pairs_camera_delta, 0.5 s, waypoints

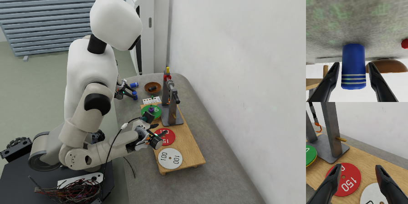R 29 103 830, 69 -23 69, 69 47 -54, 46. L -110 -42 1272, 77 50 40, 8 -69 72, 40. Camera 827, 0 -75 -66

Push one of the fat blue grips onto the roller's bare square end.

R: position x=+0 y=+0 z=+0 rotation rx=+0.0 ry=+0.0 rz=+0.0 | L: position x=+0 y=+0 z=+0 grip=-40
